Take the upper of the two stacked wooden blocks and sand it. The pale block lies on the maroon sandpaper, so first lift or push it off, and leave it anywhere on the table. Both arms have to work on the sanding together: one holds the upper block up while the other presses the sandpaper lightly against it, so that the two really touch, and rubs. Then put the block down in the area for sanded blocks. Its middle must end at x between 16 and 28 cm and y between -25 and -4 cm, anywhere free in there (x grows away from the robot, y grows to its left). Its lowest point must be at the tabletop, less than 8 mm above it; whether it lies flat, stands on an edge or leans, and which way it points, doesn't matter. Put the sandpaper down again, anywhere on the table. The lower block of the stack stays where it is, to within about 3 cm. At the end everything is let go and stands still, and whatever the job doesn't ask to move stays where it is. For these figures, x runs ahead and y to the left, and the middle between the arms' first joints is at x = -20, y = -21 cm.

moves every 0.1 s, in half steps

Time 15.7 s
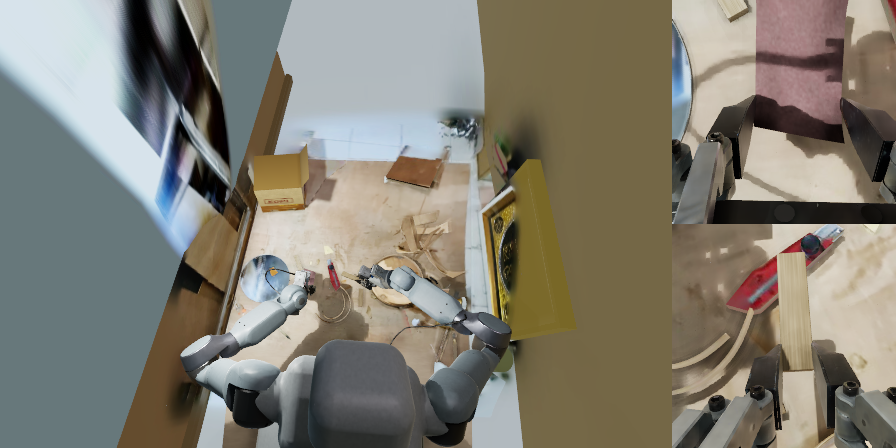C566 R528870343448582521538500593019e622764269 L474875338508592537597500478053e403774254

L518486518499546502490
L517488520499544502490e474450563
L511486522501544503490e477444569
L510484523501546503490
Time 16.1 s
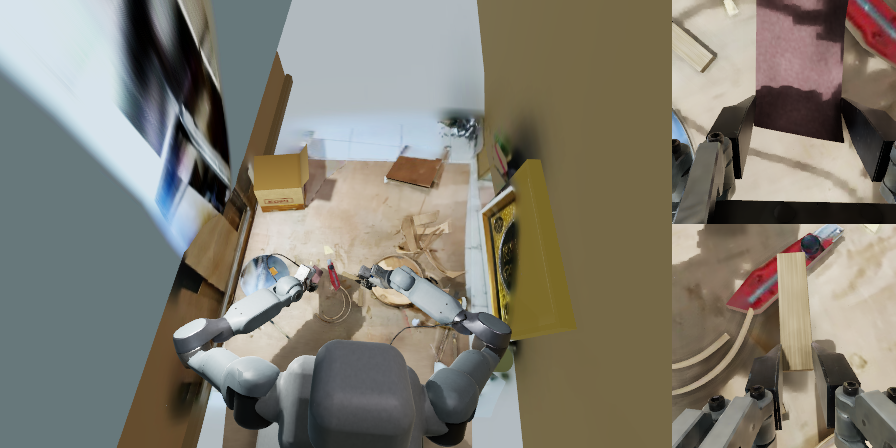C566 R528870343448582521538500593019e622764269 L478872341520593532585500447053e399765266

L512488520499544502490
L511488522501542503490
L511488522500544504490e500446570
L511488522498544504490e504442574
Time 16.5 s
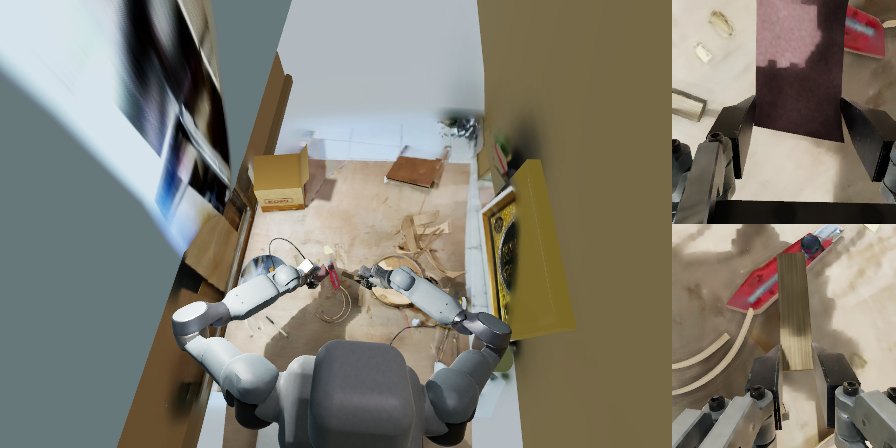C566 R528870343448582521538500593019e622764269 L483870344529593523563500422053e399757277

L508486524501544503490
L510486523501544503490
L515488519499544502490
L517486524501544503490
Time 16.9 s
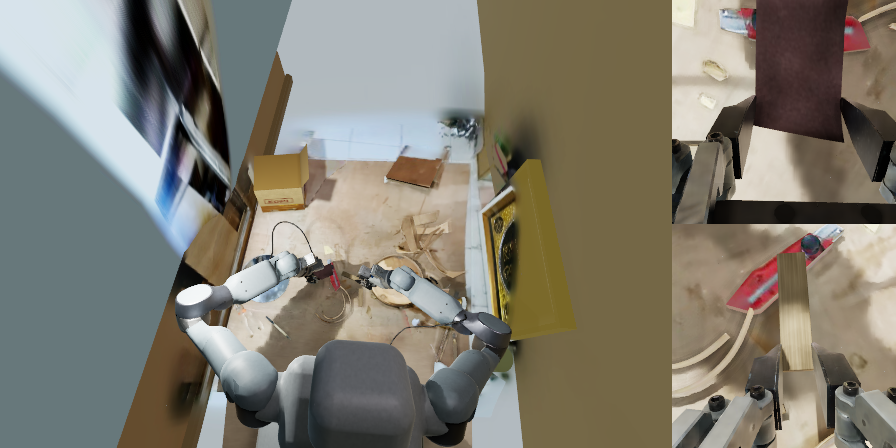C566 R528870343448582521538500593019e622764269 L486867348534593513534500406053e402749288

L512486524501544503490e530464556
L515486523499544502490e535466554
L509488527501544503490
L511488526501542503490
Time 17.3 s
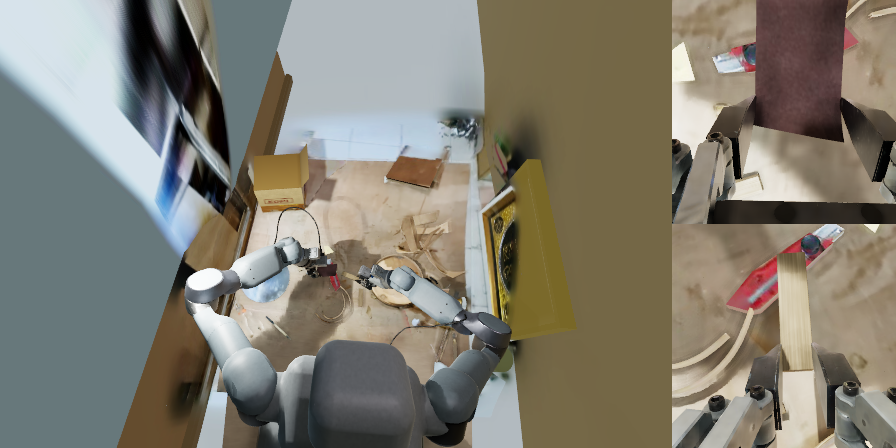C566 R528870343448582521538500593019e622764269 L490864351536593501501500400053e409743299

L511488522501540503490
L515488523499540502490
L521500511499528502490
L529510504502514501490
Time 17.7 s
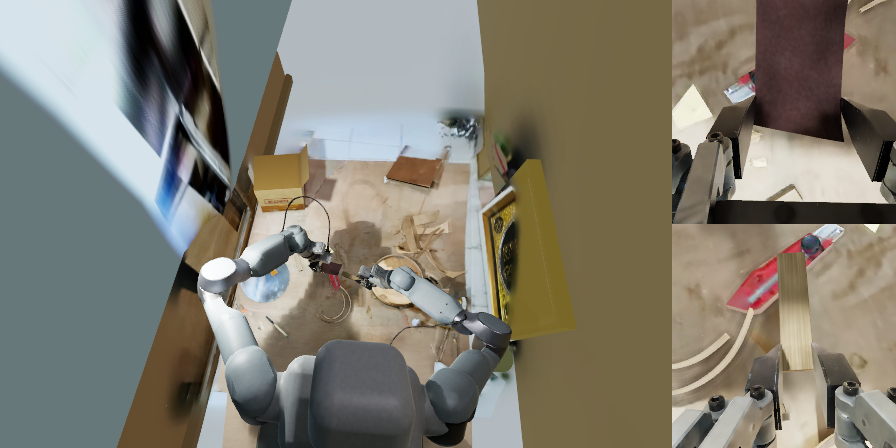C566 R528870343448582521538500593019e622764269 L495862355534594492477500403053e417741305

L538520484500506500490
L546524477
L530522482
L514518489
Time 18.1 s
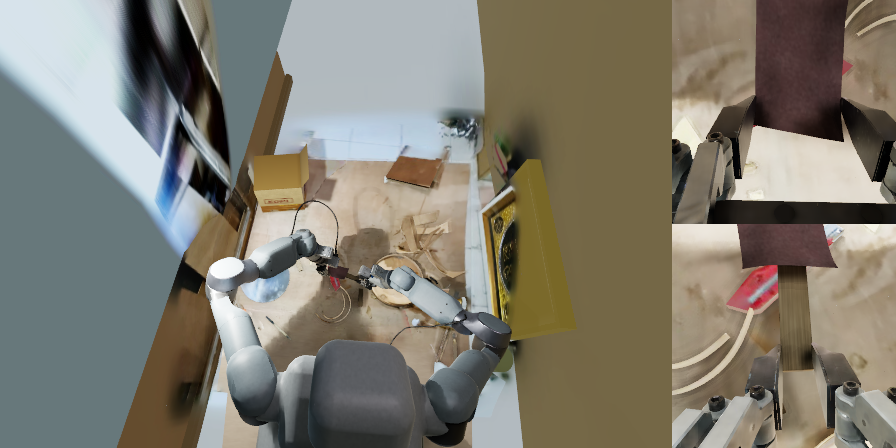C566 R528870343448582521538500593019e622764269 L502866352534593492475500403053e421744307

L501512498
L501506498
hold
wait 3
L507500495
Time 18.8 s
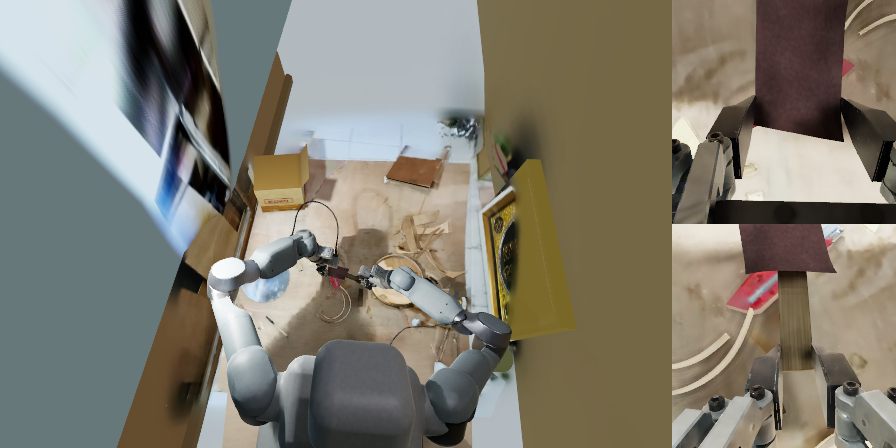C566 R528870343448582521538500593019e622764269 L502867352534594492476500403053e422745307

L516502490
L532502485
L543502482
L538502484
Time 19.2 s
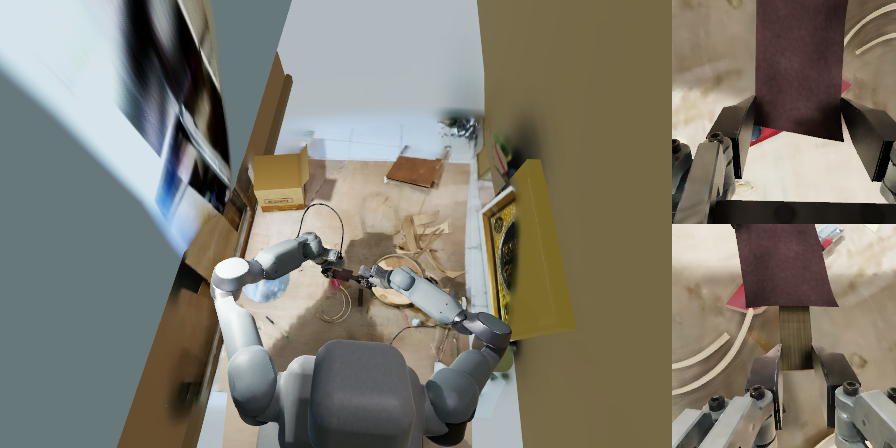C566 R528870343448583521538500593019e622764269 L508868349534594492475500403053e424746307

L529502488
L505500498
L489500503
L469502511
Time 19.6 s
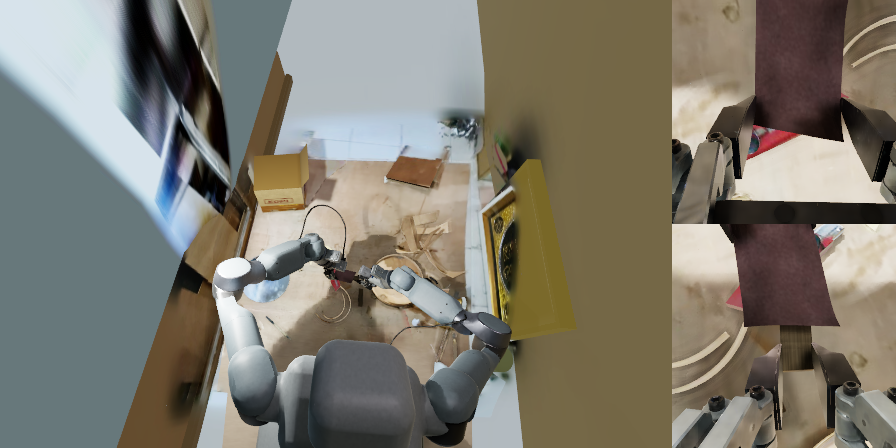C566 R528870343448583521538500593019e622764269 L509868348535593491475500403053e425747307

L456502520
L459504519
L465504516
L486504506
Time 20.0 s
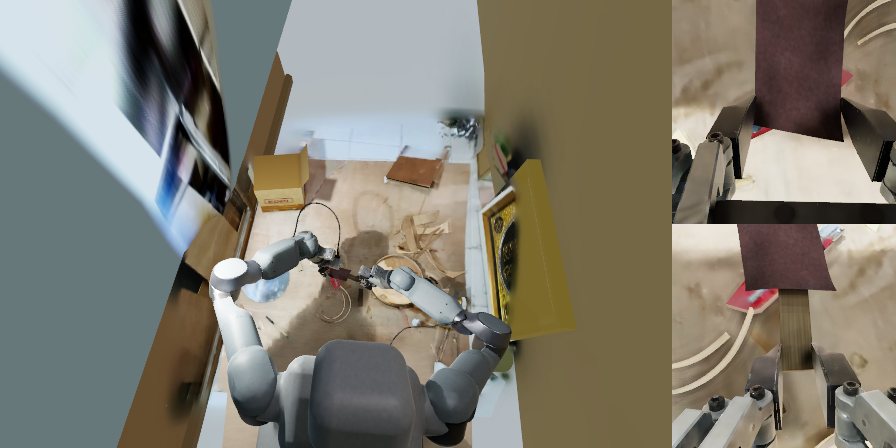C566 R528870343448583521537500593019e622764269 L504868351535593491475500403053e423746307

L500504500
L518504491
L534502486
R496496500 L536500483
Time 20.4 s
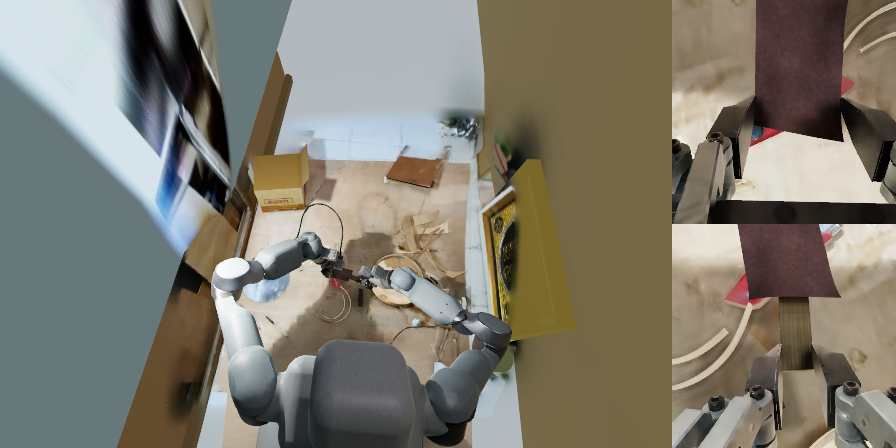C566 R529871343448583521538500593019e622764269 L507869350534594492476501403053e425747307

R493496501 L530500482
R496496503 L505502494e499512493
R496498503 L491500500e493508492
R496498503 L471500508
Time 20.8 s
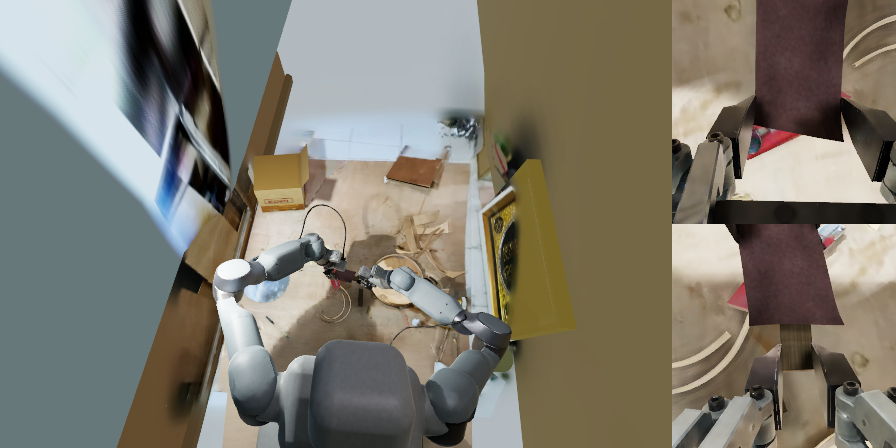C566 R528870343448583521537500593019e622764269 L509868349535593491475500403053e425748307

L456502515
R505500503 L454504519
R505500503 L461504518
R505500503 L483502507
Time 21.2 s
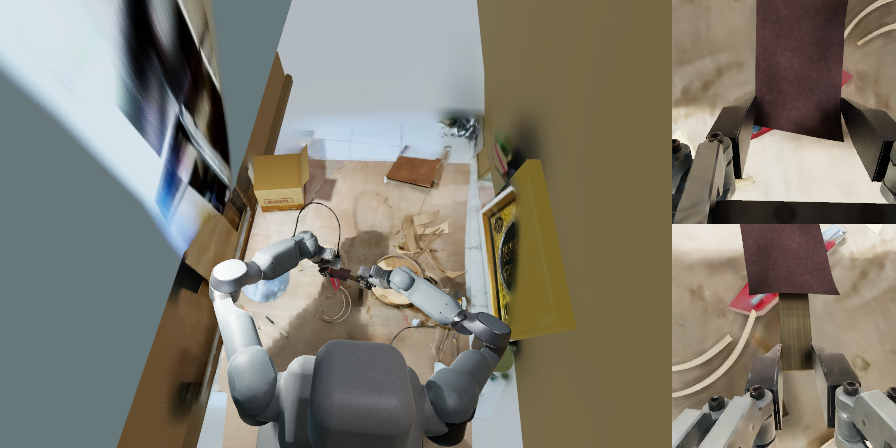C566 R527870343447582521537500593019e622764269 L504868350536593491475500403053e423747306

R505500503 L498502499
R505500503 L518502491
R504500502 L532502485
L535500484
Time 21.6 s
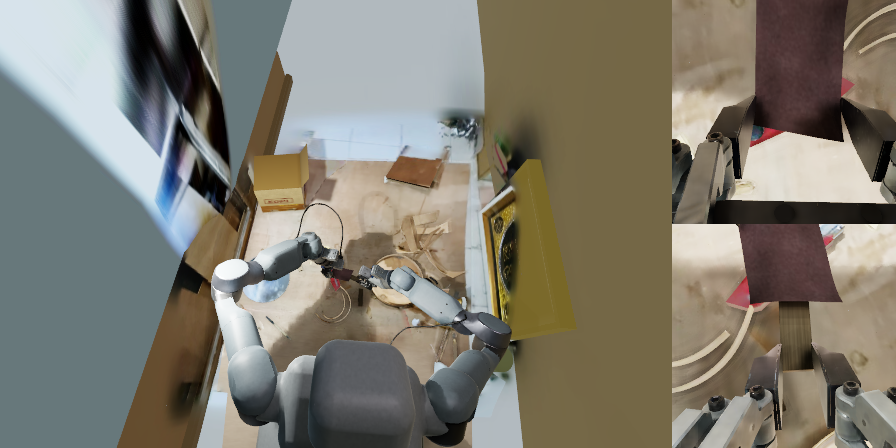C566 R529870343448583521538500593019e622764269 L507868350534594492476501403053e424747307

L529500483
L505502494
L490502502
L477502506
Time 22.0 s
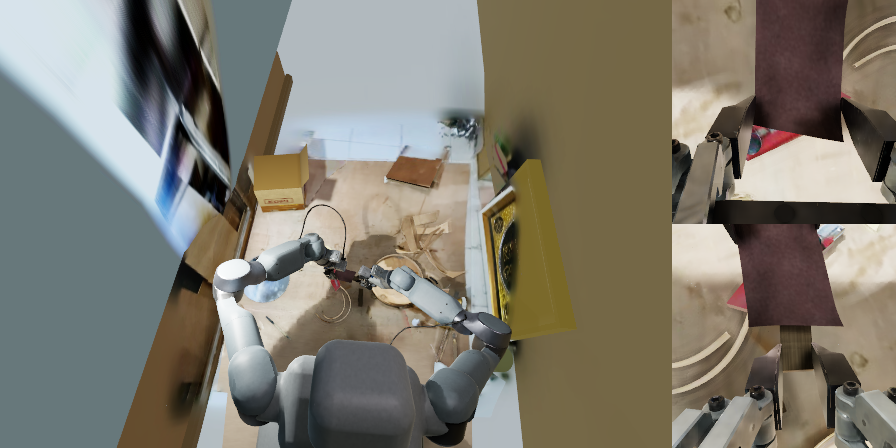C566 R528870343448583521537500593019e622764269 L509868349535593491475501403054e425748307

L470502509
L468504513
L471504512
L474502511
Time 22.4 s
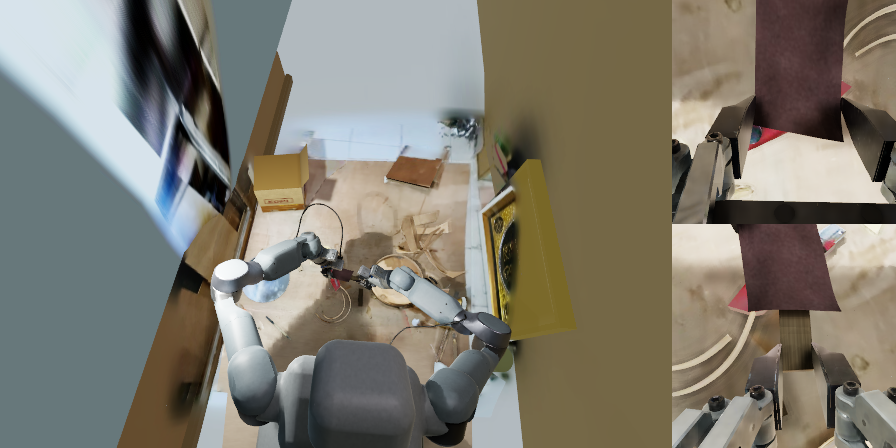C566 R528870343447582521537500593019e622764269 L506868350536593491475500403054e424748306

L472502510
L472504510e490504493
L474504511e492506494
L481504506
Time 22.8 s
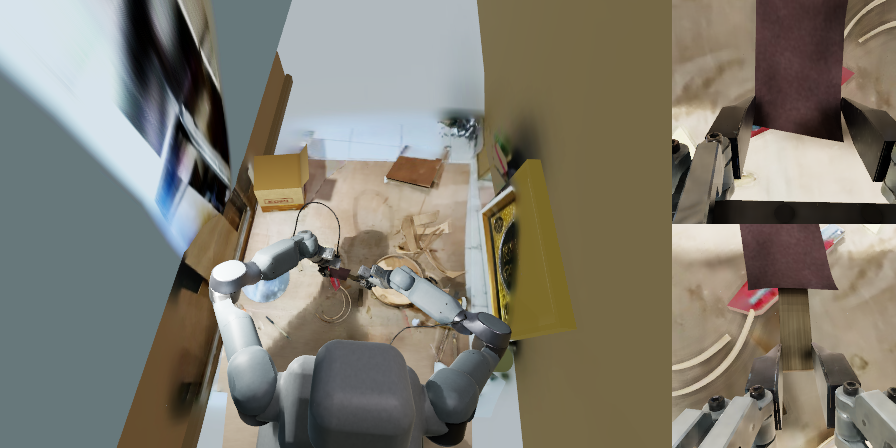C566 R528870343447582521537500593019e622764269 L503868351535593491475500403054e422748306

L485504503
L487504502
L490504502
L490504502
L500500500
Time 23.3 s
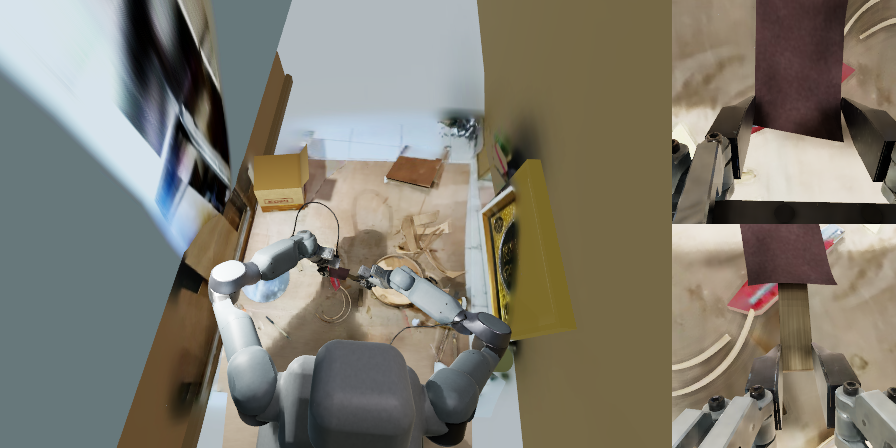C566 R528870343448582521537500593019e622764269 L503868351535593491475500403054e422748305

hold
hold
hold
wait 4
R500512500 L476496508
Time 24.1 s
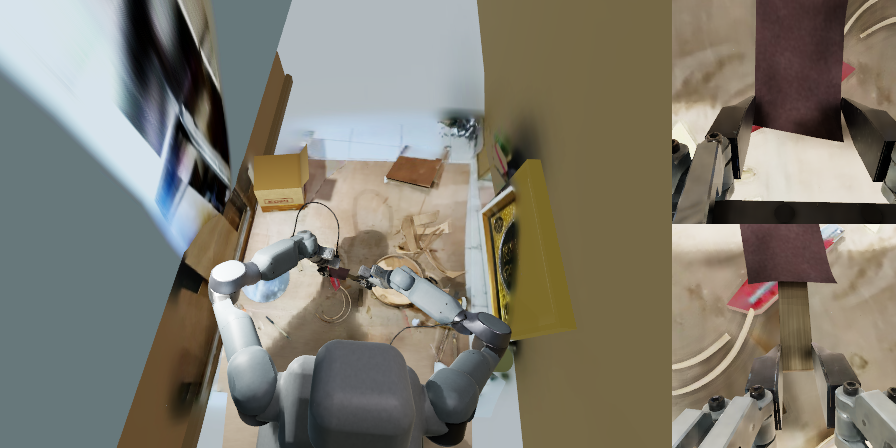C566 R528870344448582521538500593019e621764269 L502868351534593491475500403054e421748305

R500524500501500503490 L451492517
R499544497502500505490 L414512500499500497490
R502558492502500505490 L398530479
R505560491 L385548456497498496490
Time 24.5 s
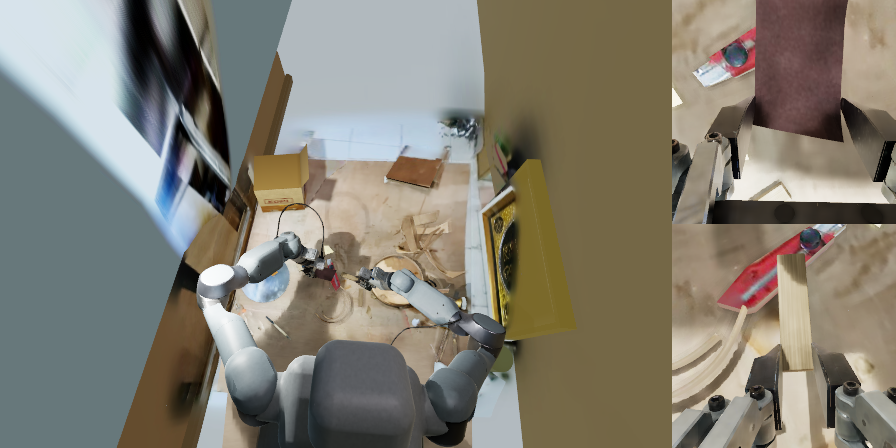C566 R528877344444580523538499593019e619767269 L485872350536593491475501403054e414747300

R505554494499500502490 L392550448497500494490
R502548496 L420550463e469522459
R504550493 L444552478e490528472
R502540492 L485554490
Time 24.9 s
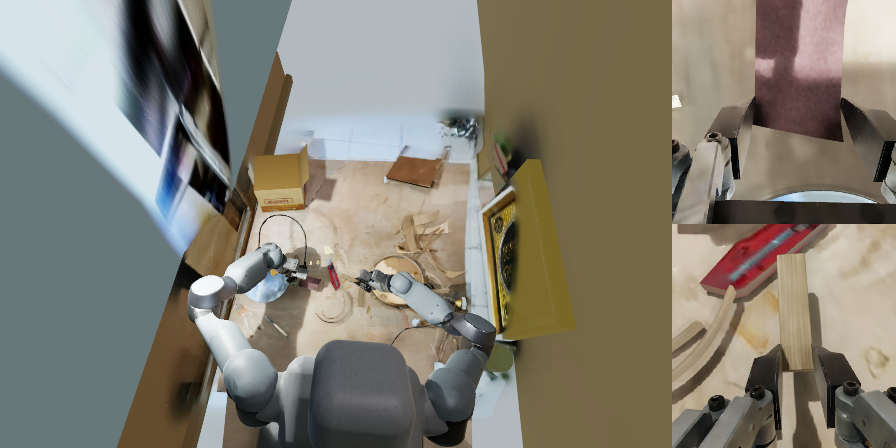C566 R528886345444579523538500593019e614771270 L469883343537592490474500403054e409751294

R502532492 L497562501
R501522494 L506546501
R498518490 L499530502
R498512490498500499523 L498512504501498498518
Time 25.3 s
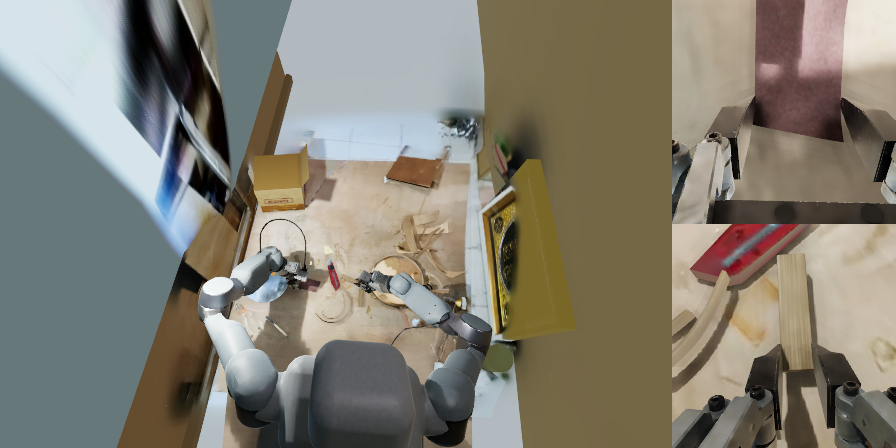C566 R528889345444579523538500592019e612772270 L469891343537592490474500403054e413756294

R497508492498500499523 L504502502501498498518
R498506495498500499519 L504498500501500498515
R498504495500500500506 L504498502499500497505
R498504495 L504498502
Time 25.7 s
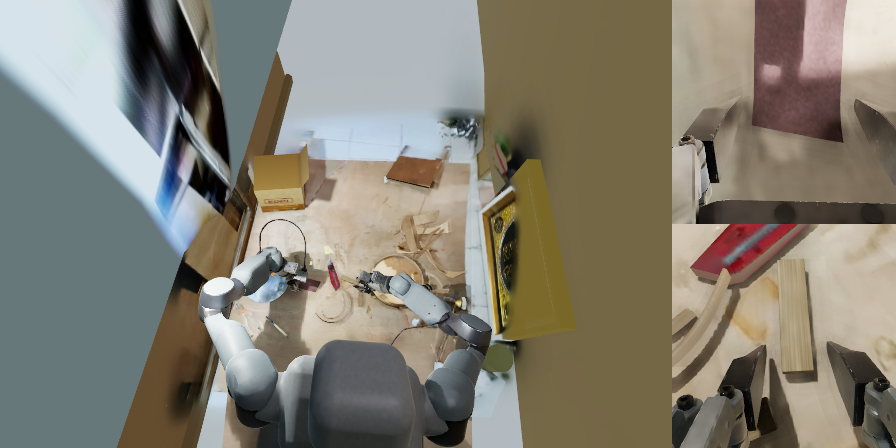C566 R528890344444580523538500592040e612772270 L469892343537592490475500403071e414756294

R498504495 L504498502
R498504495 L509496500
R498478495 L509470500
R498454495 L509446500
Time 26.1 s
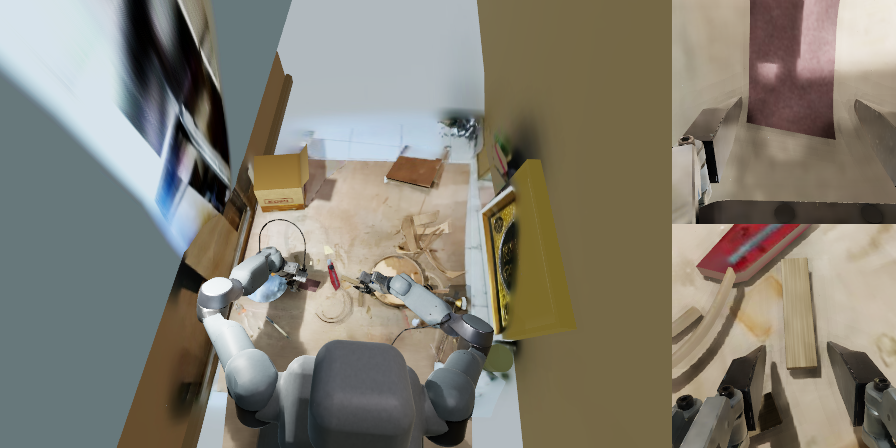C566 R529888343445580523538500592040e614771269 L468889342537592490475499403071e412754294

R496420500 L508414506
R490400502 L512396506
R488414501 L515412506
R487438500e520488488 L518434505
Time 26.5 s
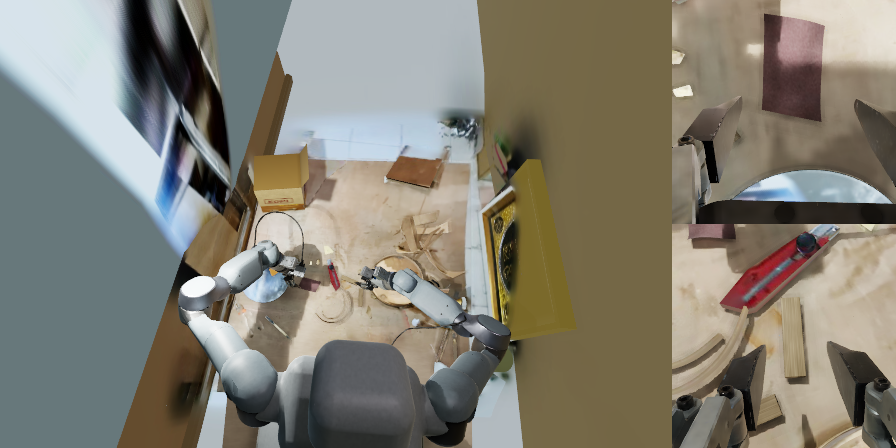C566 R529873344445580523539500592040e622765268 L468875343537592490475500403071e403746292

R491470495e507500490 L513466500
R494492495 L510484503e493502492
R497504492 L506494501e497506492
R499506493 L504496500
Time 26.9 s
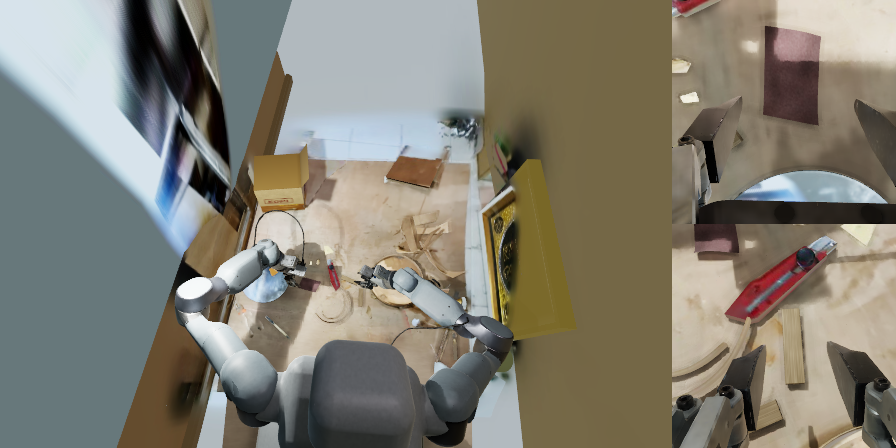C566 R528868344444579524538499592040e623765267 L469871343538592490475500403071e402745291

R499506493 L504496502
R499504493 L504496502
R499504493 L504496502
R499504493 L504496502
R499506493 L504496502
R499506493 L502496501
R500504496 L502498501
R499502497
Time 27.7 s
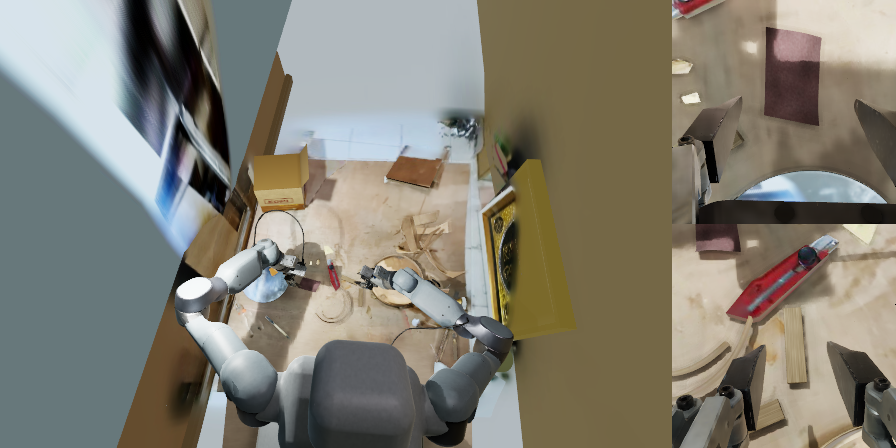C566 R528868344444579524538500592040e623765266 L469870343538592490475500403071e402745291

R499502497
R499502497
R499502497
R499502497
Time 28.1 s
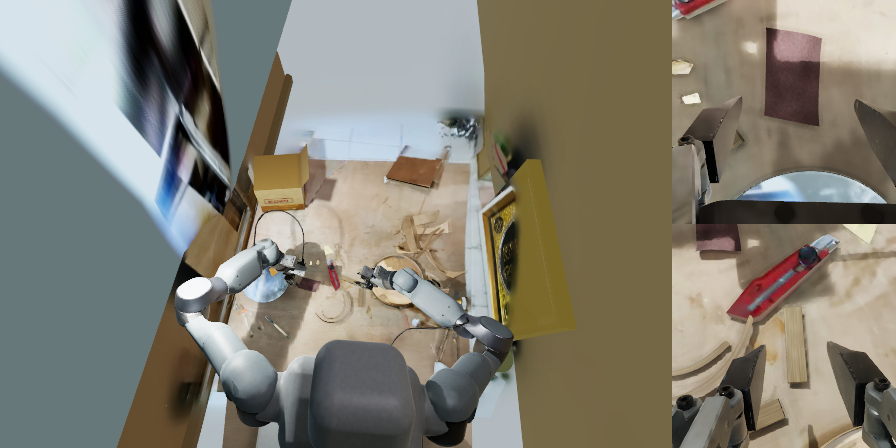C566 R528869344444579523538500592040e623765266 L469870343538592490475500403071e402745291

hold
hold
hold
hold
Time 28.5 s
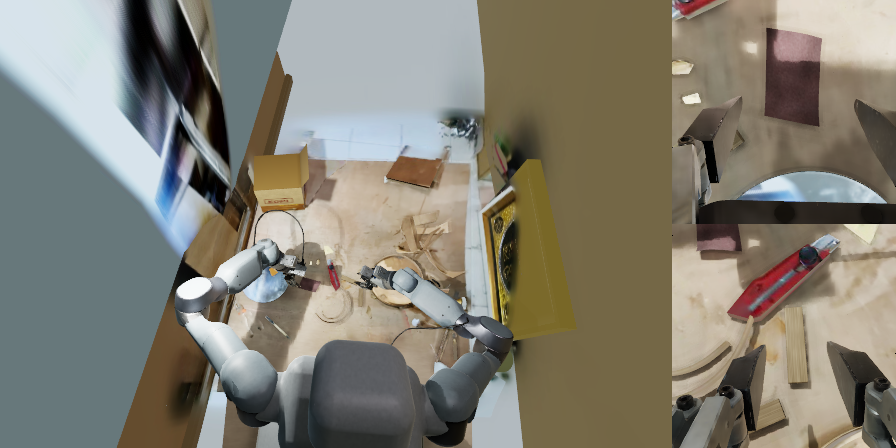C566 R528869344444580523538500592040e623765266 L469870343538592490475500403071e402745291

hold
hold
hold
hold
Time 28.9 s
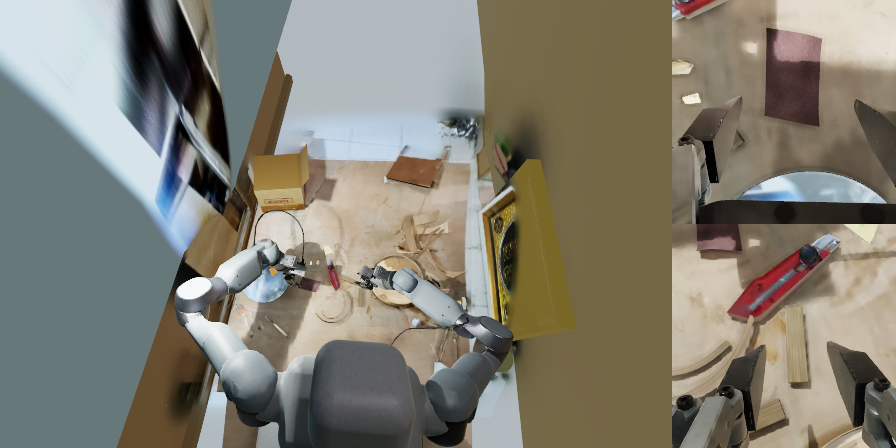C566 R528869344444580523538500592040e623765266 L469870343538592490475500403071e402745291

done
